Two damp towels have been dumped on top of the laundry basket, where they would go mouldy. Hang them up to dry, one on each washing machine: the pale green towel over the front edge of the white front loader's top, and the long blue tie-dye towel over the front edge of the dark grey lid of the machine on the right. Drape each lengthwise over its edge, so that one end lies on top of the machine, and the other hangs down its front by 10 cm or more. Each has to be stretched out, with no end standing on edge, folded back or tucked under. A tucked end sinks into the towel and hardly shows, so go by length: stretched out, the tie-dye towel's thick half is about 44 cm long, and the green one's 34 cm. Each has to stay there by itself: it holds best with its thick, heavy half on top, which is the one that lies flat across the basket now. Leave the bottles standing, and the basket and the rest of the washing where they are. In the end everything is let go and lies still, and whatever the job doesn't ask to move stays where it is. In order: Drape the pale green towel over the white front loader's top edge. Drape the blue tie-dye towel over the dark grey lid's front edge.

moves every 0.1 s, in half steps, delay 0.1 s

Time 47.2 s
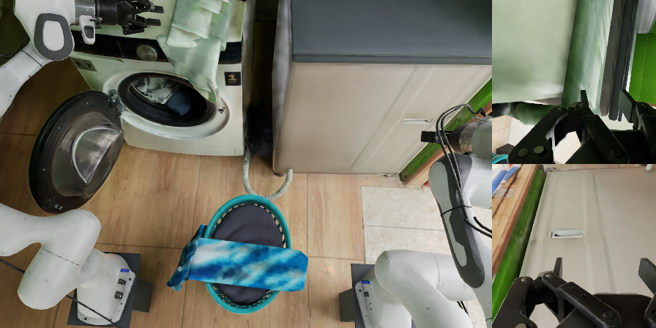C567 R633723364503586551400499507088e608684214 L442695448589539525537408510042e325705334

L478462417501494496500e454504435
L485474408501490496500
L488478407502488492500
L489478407503488490500
L491486424502490492500
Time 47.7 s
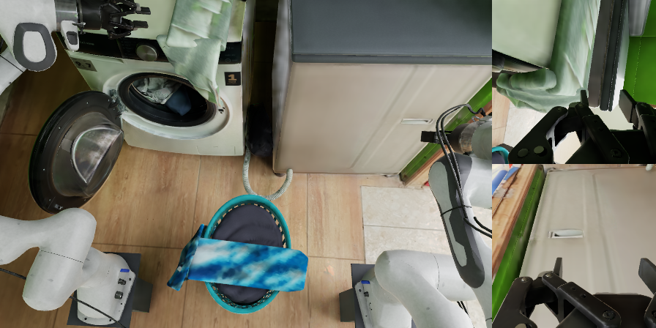C567 R633723364503586551400499507088e608684214 L437686434587538531536408512042e319702322

L493486431502492492500
L494486440504492493500
L497484445505492491500
L498486449505494491500e477516458
L496488455504494493500
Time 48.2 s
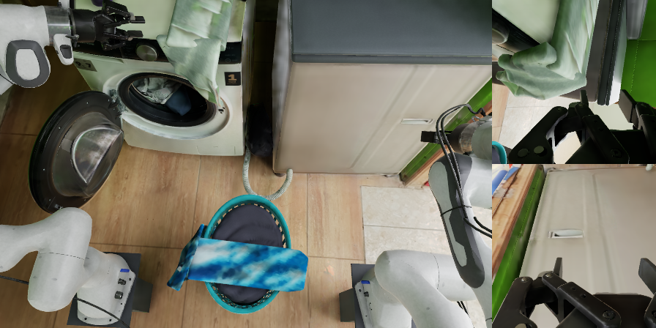C567 R633723364503586551400499507088e608684214 L435684426586538535535408514042e315701313

L497488460504496493500
L497484462505496491500
L496484463505496491500
L496484463505498491500
L497486466505498491500
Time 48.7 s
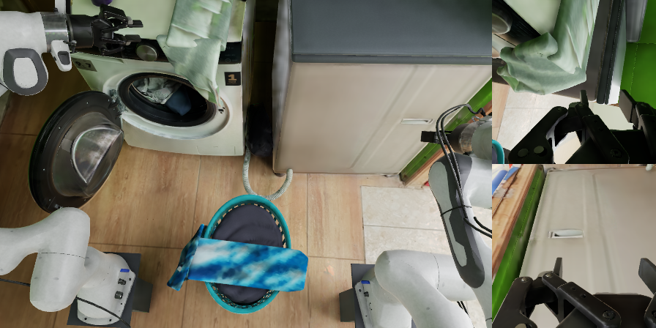C567 R633723364503586551400499507088e608684214 L435683422584538538535408516042e314700309

L498488470505498491500
L499488475505500491500
L500490477507500492500
L502490480507500492500
L502490480507502492500
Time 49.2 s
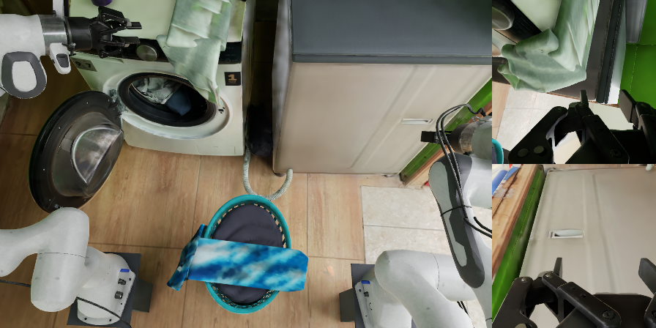C567 R633723364503586551400499507088e608684214 L434683420584538539535408516042e314700307

L500490479505502491500
L499490481504502493500
L498494487504502495500
L498496491
hold
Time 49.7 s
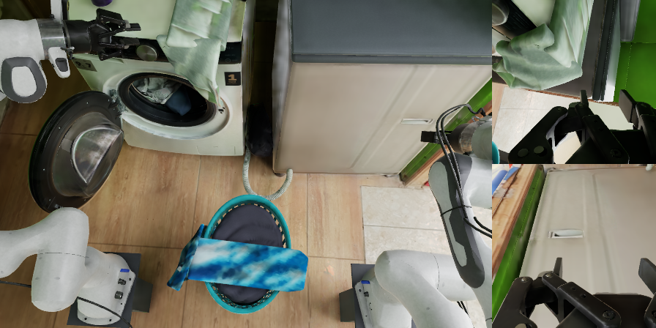C567 R633723364503586551400499507088e608684214 L434681418585534539531406514042e313702306

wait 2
L503500505
L503500505
L501500504
L501500504
L501500504
L501500504
L501500504
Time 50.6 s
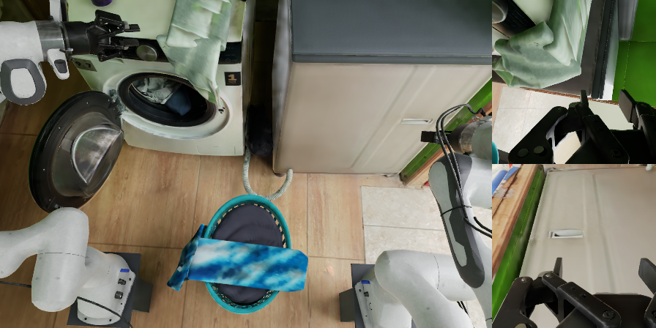C567 R633723364503586551400499507088e608684214 L434681417586534539531406514042e312703306

L501500504
L501500504
L501500504
L501500504
L501500504
L501500504
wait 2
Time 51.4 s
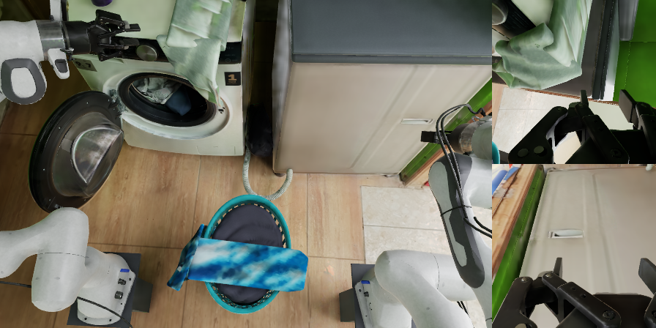C567 R633723364503586551400499507088e608684214 L434681418585534539532406514042e312703306

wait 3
R498500501e503496503
R490500507496498499500e510488509
R475498516490496497500e521474523
R454498528485492494500e534456541
R434496541478488489500e547436561
R413498554473486486500e556420587
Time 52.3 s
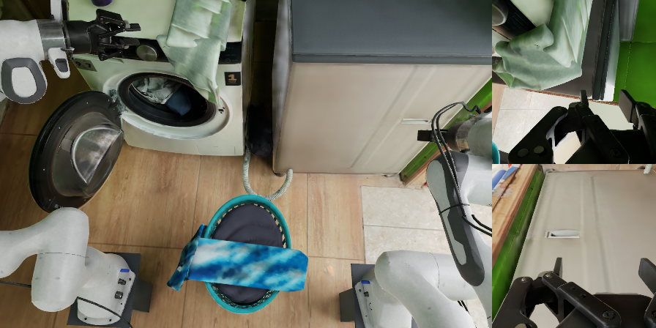C567 R630722365503587549400501504088e610682216 L434681418585534539532406514042e312702306

R392500562468484482500e557406612
R371502571464482479500e554400637
R347506574464480475500e543398660
R320512575465478469500e527402681
R293520569468476466500e503410697
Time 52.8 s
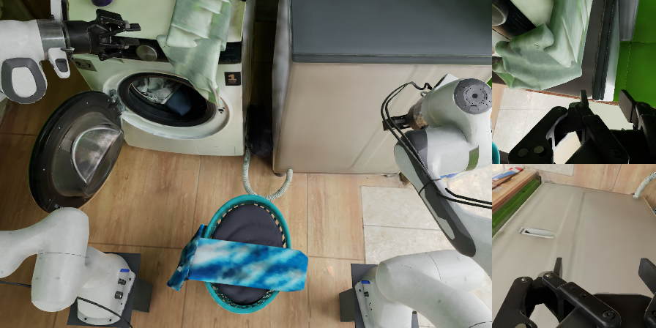C567 R608723374508593535401512490088e619669233 L434681418585534539532406514042e312702306

R266530559472474461500e477424708
R243538540476472460500e448440714
R222550517481470457500e418460711
R299538510488480469500e427476658
R290546491492480469500e405494647
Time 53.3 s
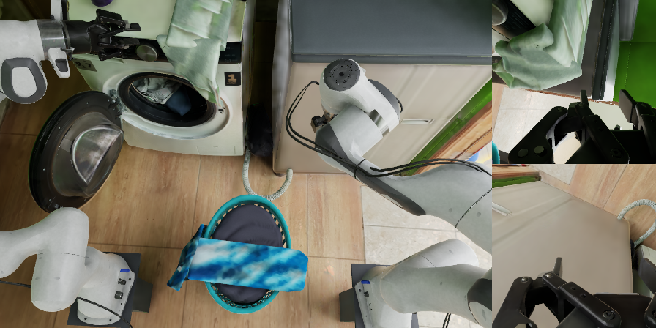C567 R558730378525594524412533466088e614657266 L434681418585534539532406514042e312702306

R277556464494478469500e383510637
R236570425499472466500e355528633
R294558436499480475500e379526600
R289572409503480476500e364542589
R291582387505478474500e350558573
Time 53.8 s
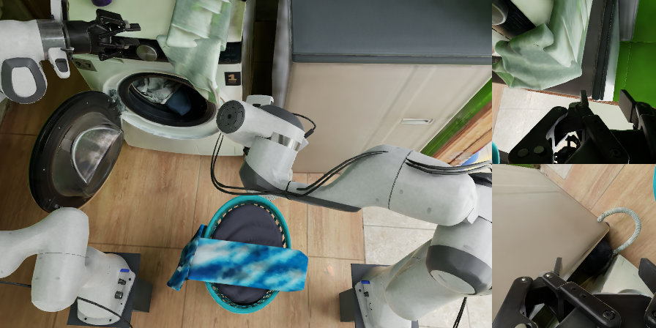C567 R518742365536589528425546452088e595660285 L434681418585534539531406514042e312702306

R276596347507476475500e327578556
R329576378508482481500e362566537
R339586359509482482500e359578519
R354590349509484484500e360588503
R356600321511482484500e354602487
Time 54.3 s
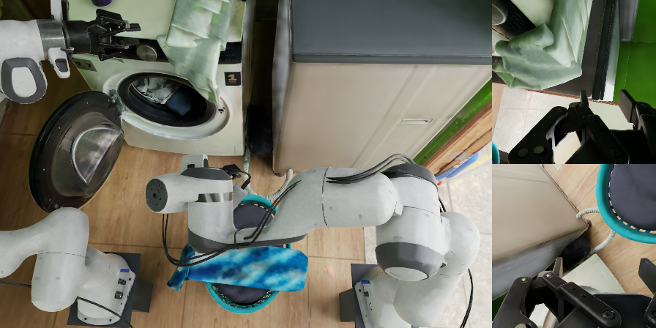C567 R486757337541583539440556443088e571670290 L434681418585534539531406514042e312702306

R365610298512482487500e355612468
R386612298512484487500e367616455
R412604316512486489500e383614449
R435592344511490491500e406604450
R453574376508494494500e425590455
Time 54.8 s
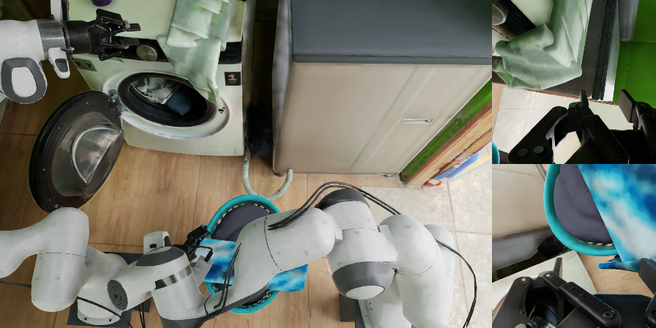C567 R467777299541576550452565440088e552686284 L434681418586534539531406514042e312702306

R467556407506498495500e446574463
R477534441e464552475
R484516470e477534487
R489504488
R493498496
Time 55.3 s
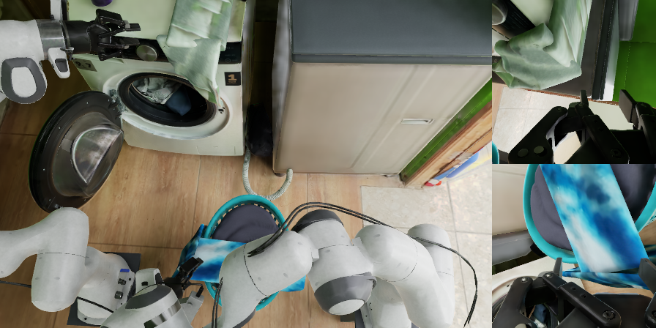C567 R464785287542575552455567441088e544695278 L434681418586534539531406514042e312703306

R495498494
R498500493
R498502493
R498502493
R497502495
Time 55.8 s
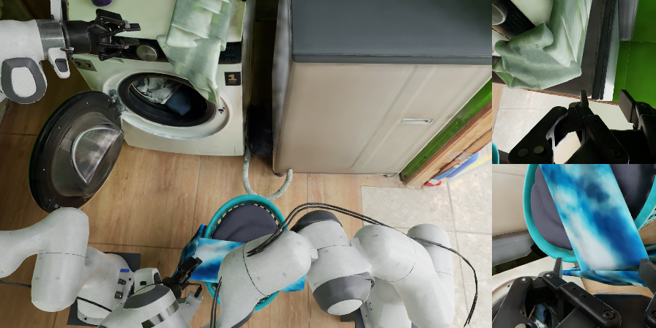C567 R463784287542574552454567441088e544696278 L434681418586534539531406514042e312703306

hold
hold
hold
hold
hold
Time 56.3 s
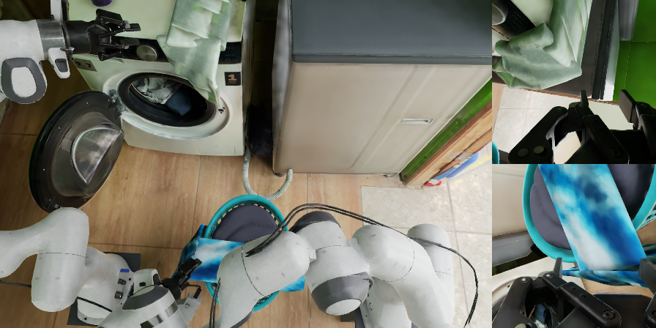C567 R463785287542574552454567442088e543698278 L434681418586534539531406514042e312703306

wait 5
R508526502502498499500
R512552501
R515574500505498497500
R512590501
R506592502504498499495
R501588502504498499495
R499562504
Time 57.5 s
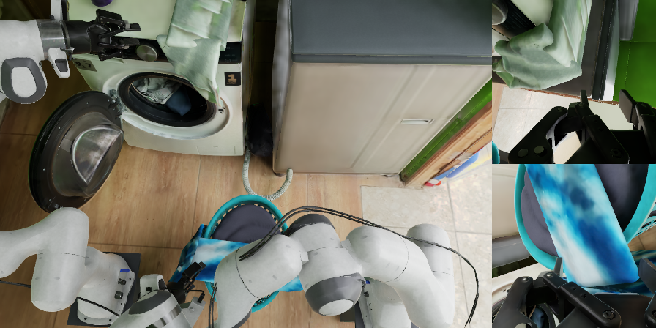C567 R465797286545571554456570444085e541701278 L434681418586534539531406514042e312703306

R498552508504498499500
R495544509504498499500
R493532508
R497524516504500499500
R500514521507500498500
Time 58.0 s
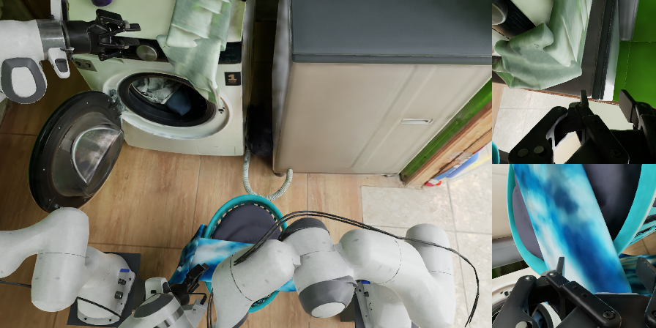C567 R467806288546568557458573446083e538706277 L434681418586534539531406514042e312703306

R503508524507500496500
R503504518507500496500
R504502516506500495500
R504502514506498495500
R508500517506498495500
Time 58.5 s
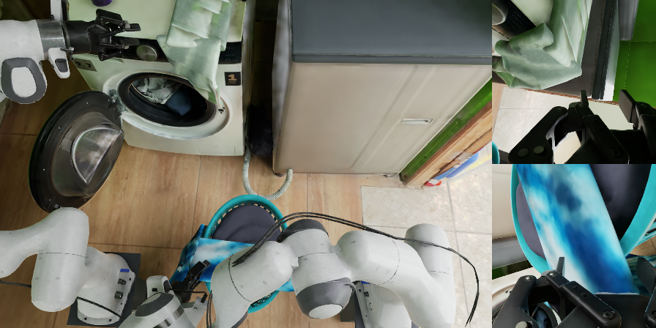C567 R468806291548565559460576449083e538708277 L434681418586534539531406514042e312703306

R509500519508498494500
R507500519506500493500
R504502514504498495500
R502502509
R499502504
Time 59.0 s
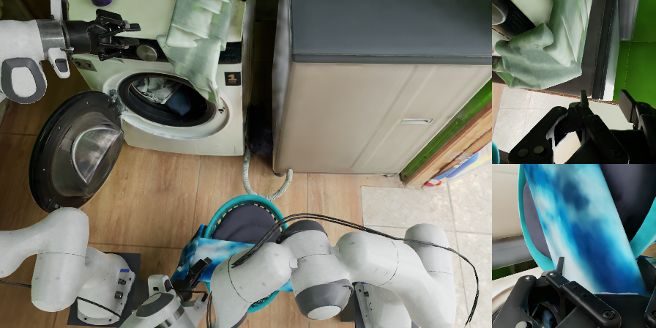C567 R469806293549562562461579452083e537709277 L434681418586534539531406514042e312703306

hold
hold
R499500504
R499500504
hold
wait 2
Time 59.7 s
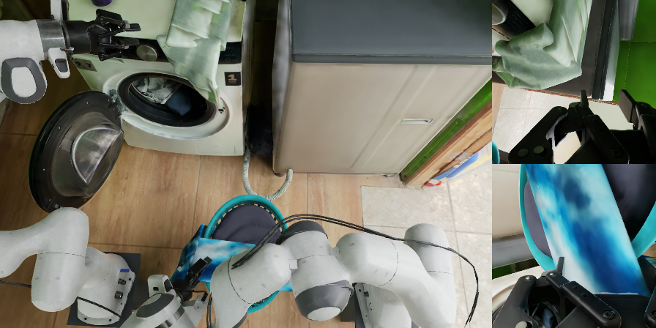C567 R469806294549561562463579452083e537709276 L434681418586534539531406514042e312703306

hold
hold
hold
R501502498500502500460
R501502498500502500460
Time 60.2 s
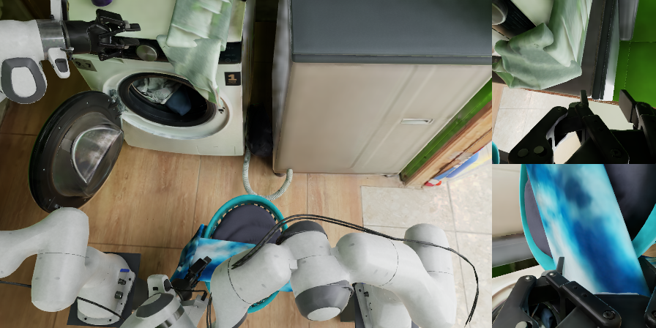C567 R469806294549561562463579452082e537709276 L434681418586534539531406514042e312703306

R502502499500502500460
R502500499500502500460
R504500501500502500460
R503502503499502502460
R505506504499502502460
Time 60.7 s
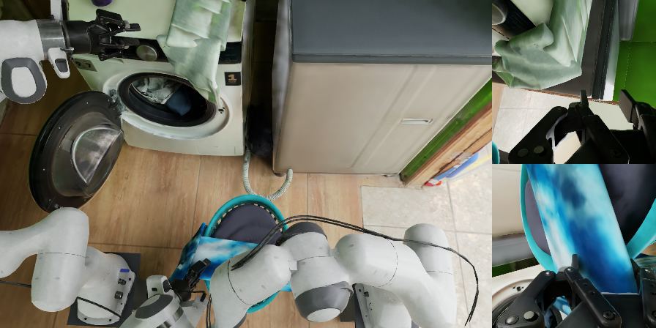C567 R468806293549561562463579452054e537710276 L434681418586534539531406514042e312703306

R506506502499502502460
R506506502499502502460
R506506502
R506506502
R506506502
R506506502
R506478502
R506452502500502500490
R505408504506498495490
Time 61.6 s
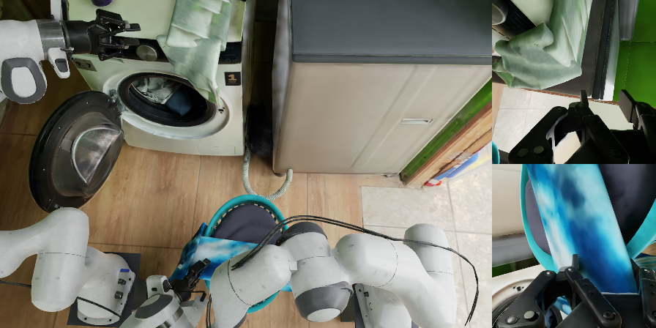C567 R468805293549561563463580452052e537708275 L434681418586534539531406514042e312703306

R506370502510496493460
R506340500516490488460
R505322497520486487460
R501312498523478486467
R498358499517480490474
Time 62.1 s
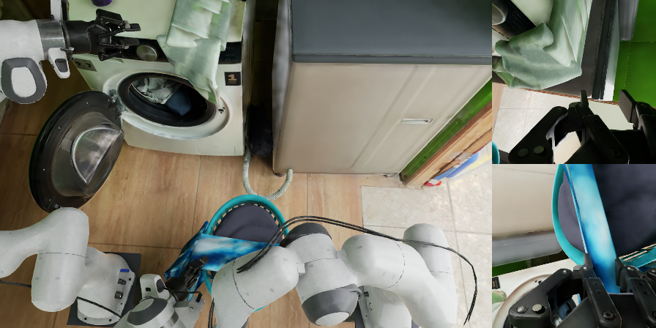C567 R470786294551554567468584456026e540704273 L434681418586534539531406514042e312703306

R498354506519478491475
R500346513519472491476
R503326518524468488476
R506356514519472491490
R513346512521470492490
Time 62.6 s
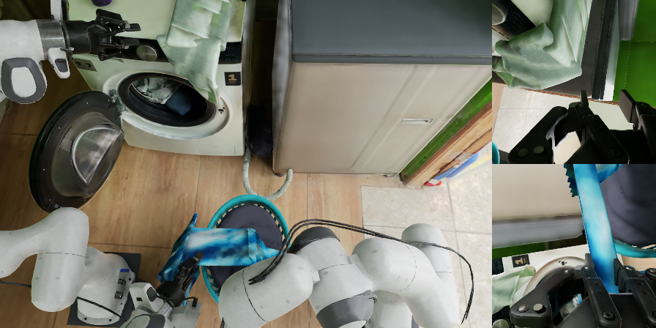C567 R468762294544545578478589461024e545695269 L434681418586534539531406514042e312703306

R516338515522468490490
R522320519526464491490
R523352515521470492490
R527346514521470492490
R529338515523466492490
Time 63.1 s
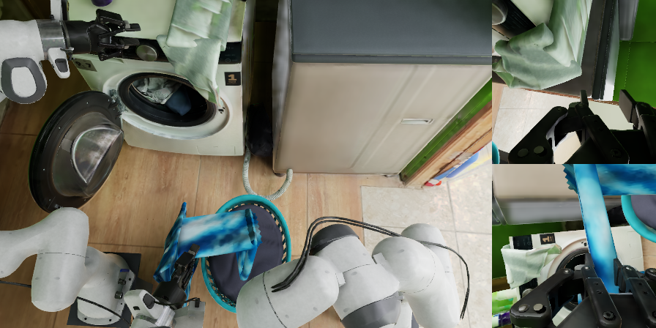C567 R469740295534537587486593466024e554683268 L434681418586534539531406514042e312703306

R528322519525462493490
R523358513520468495490
R525354514520466497490
R525348515520462495490
R524330519524458497490
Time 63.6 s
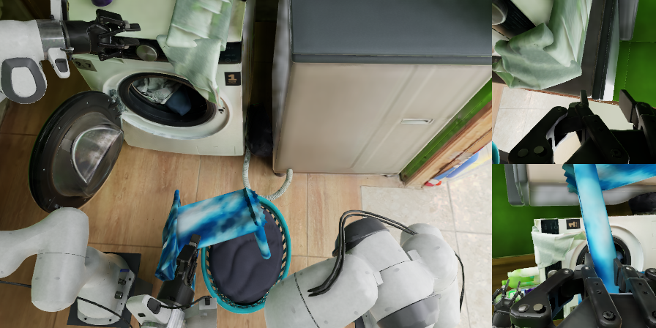C567 R472718297521529594493596472024e567672267 L434681418586534539531406514042e312703306

R528314519524456497490
R527354514521464498490
R530352513522464496490
R530350513524462495490
R520380510522468496490
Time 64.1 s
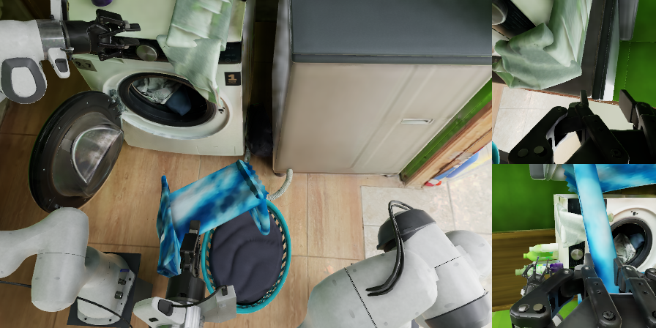C567 R474696299505522597498597478024e581663268 L434681418586534539531406514042e312703306

R519410508520478497490
R514444502515484498490
R506464500513488498490
R500470500513490498490
R498466499513490500490
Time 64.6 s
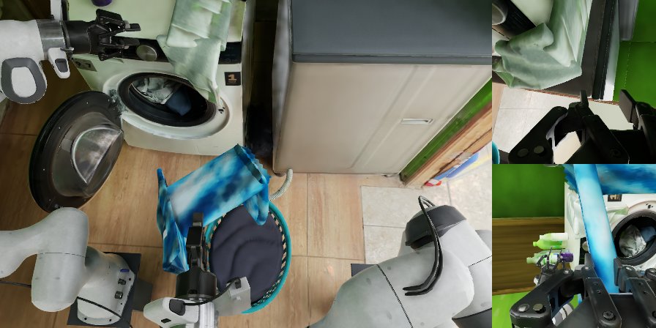C567 R476687300497518598500598482024e591659268 L434681418586534539531406514042e312703306

R501466498511492499490
R505474497506494500490
R505484497
R502494499
hold
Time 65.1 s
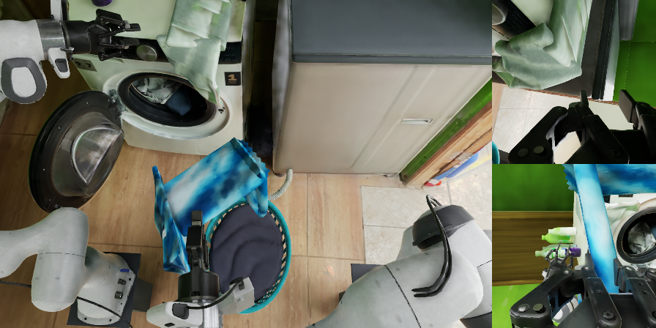C567 R477682300493513599501599487024e594659268 L434681418586534539531406514042e312703306

R498504501
R495504503
R496502501
R496502499
R496502499
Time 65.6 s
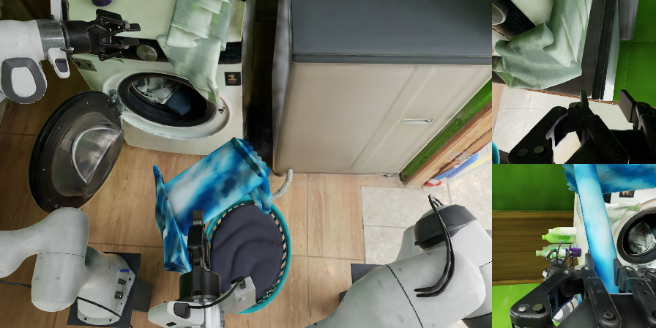C567 R477683300493513599502599487024e594659268 L434681418586534539531406514042e312703306

R496502499
R496502499
R496502499
R496502499
R496502499
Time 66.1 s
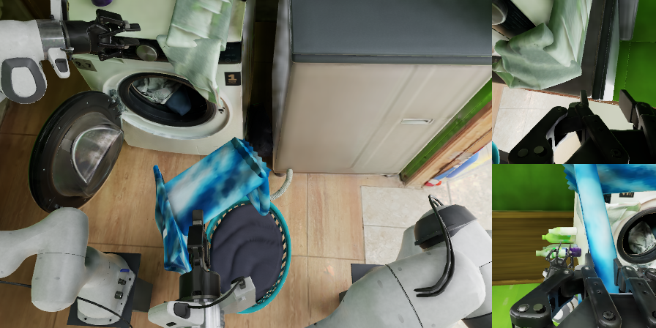C567 R477683300493513599502599487024e594659268 L434681418586534539531406514042e312703306

R496502499
R496500499
hold
hold
hold
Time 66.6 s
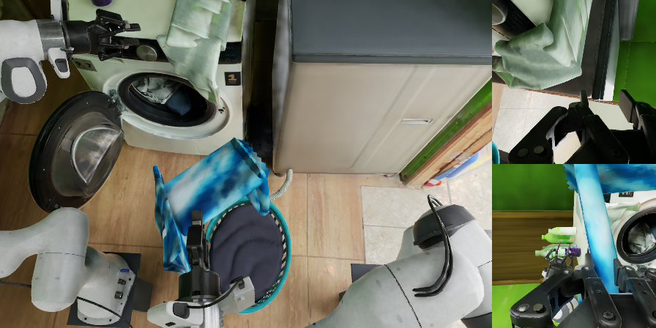C567 R477683300493513599502599487024e594659268 L434681418586534539531406514042e312703306

hold
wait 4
R525488514502492501490
R546476528502484501490
R569464543504476501490
R573466544504478501490
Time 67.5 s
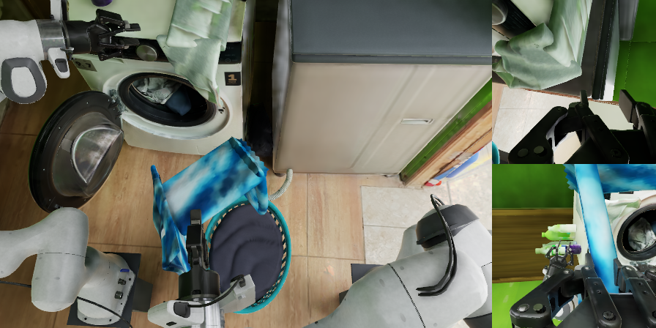C567 R477681302489514598501599486024e599658268 L434681418586534539531406514042e312703306

R588464548504476499490
R596466551505474497490
R601468554505470497490
R587478546505476497490
R591476545507474498490
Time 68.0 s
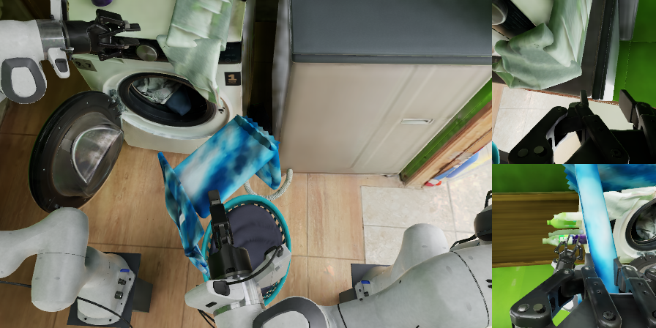C567 R487674309476512596501599488024e619657268 L434681418586534539531406514042e312703306

R590478543507472498490
R592474548507468498490
R581482538504476499490
R585482537504474499490
R586482533504472499490
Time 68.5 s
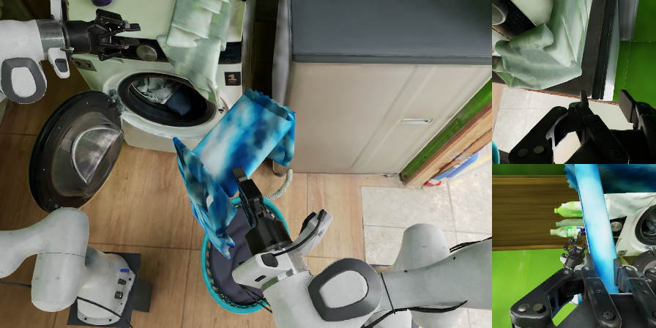C567 R499667317463508592502600492024e642662269 L434681418586534539531406514042e312703306

R587478538504468499490
R575486528502474499490
R577484529502472501490
R578482527502470501490
R580478532502466501490
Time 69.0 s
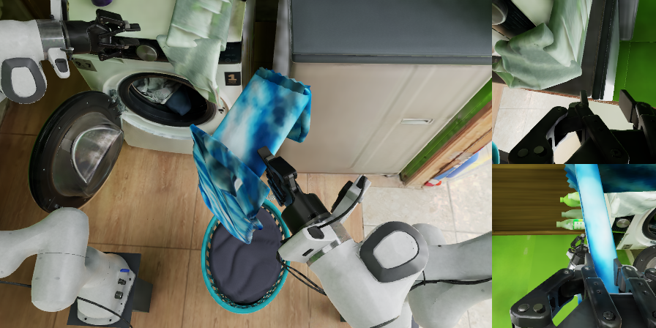C567 R511660326449506586503600495024e662673273 L434681418586534539531406514042e312703306

R569486522502474501490
R571484521501472502490
R570482518503470503490
R572476523503466503490
R558484515501472502490
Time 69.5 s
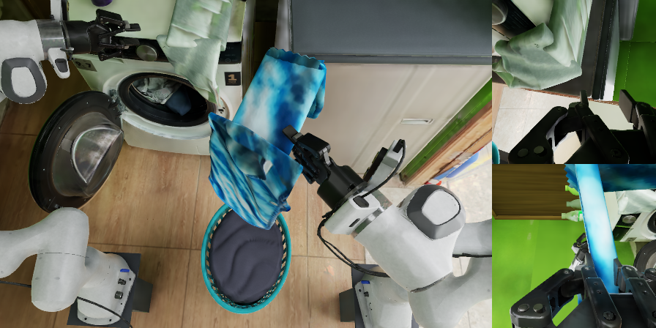C567 R524655334438504578503600497024e676685279 L434681418586534539531406514042e312703306

R560482515501472502490
R560482517501470502490
R564478525503468505490
R548486514501474504490
R549484516498474506490
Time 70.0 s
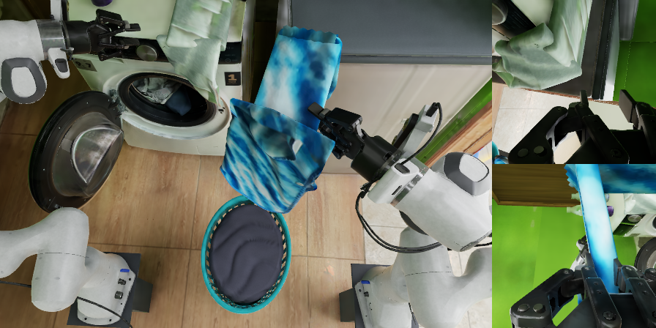C567 R536650344429503571504600500024e684698284 L434681418586534539531406514042e312703306

R547482518499474504490
R550480527499474504490
R555476539498476506490
R554472545500478508490
R551470548500478508490e514548525
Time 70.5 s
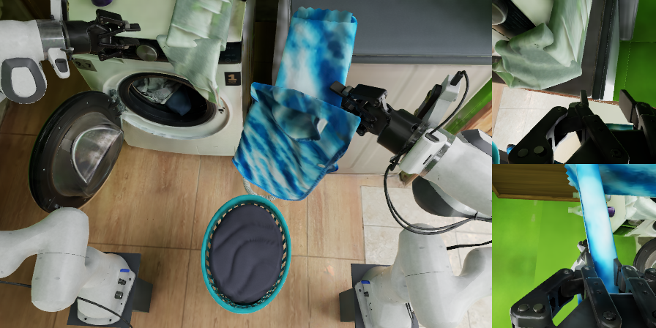C567 R545649353426503567505600501024e688708289 L434681418586534539531406514042e312703306

R532476526500480508490e508528509
R529476529500482508490
R532476534500486506490
R539474547500488506490
R530474532500488508490e502506499
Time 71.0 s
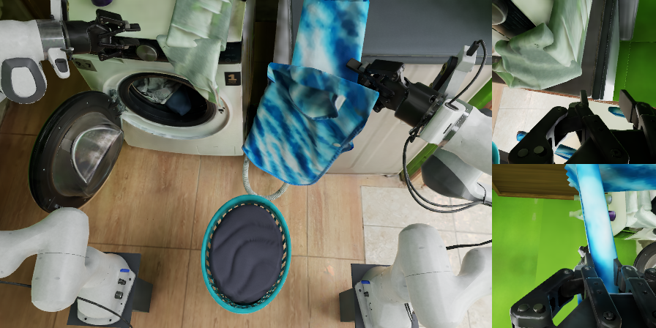C567 R554647367423503564505600501024e690713292 L434681418586534539531406514042e312703306

R529472536501486511490e501506502
R530472540501486511490
R537472552502488509490
R529472537502490509490
R529470537501488511490e499502512
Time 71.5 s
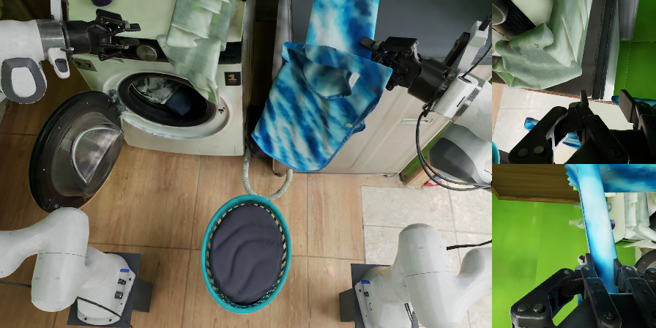C567 R563646379423503564506600502024e690715293 L434681418586534539531406514042e312703306

R526468539501486511490e497504518
R531466551500486513490
R522468538501488511490
R521466543502488513490
R518464547502488513490e490500535
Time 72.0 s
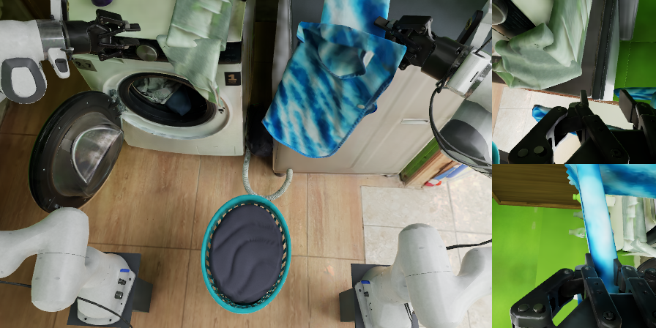C567 R570645391423503564506600502024e690716295 L434681418586534539531406514042e312703306

R523464557502488513490e489502538
R515466540502488513490
R514464546503488511490
R512464551503488511490
R515466563502488513490e482496547
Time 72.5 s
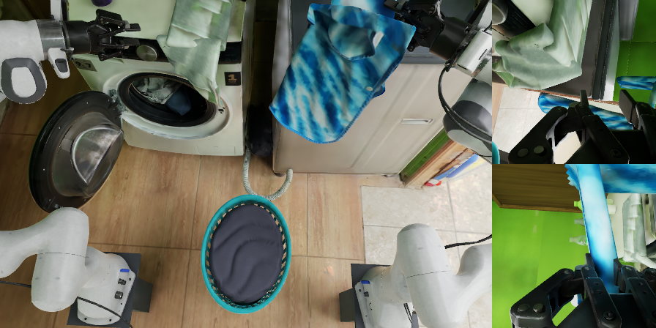C567 R577644403423502563505600503024e689717300 L434681418586534539531406514042e312703306

R509470548500488513490e486492535
R508472552501490511490
R508468559501492511490
R511466570501492511490
R503466555499492510490
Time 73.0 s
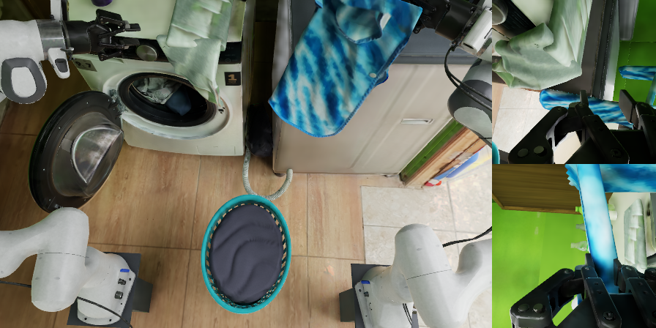C567 R582644414422501562504600503024e687718305 L434681418586534539531406514042e312703306

R501468561499492510490e475482545
R502468565501492511490e472482546
R507470577502494509490
R503470561500496508490
R504468566500496508490
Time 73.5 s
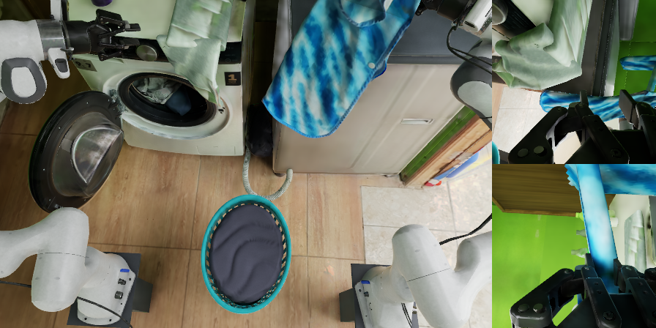C567 R586645429421501561504600503024e683718313 L434681418586534539531406514042e312703306

R505466570500494508490
R508466581500494508490
R506464566501496511490e465476542
R511458570503496511490e461474543
R518452576502498513490
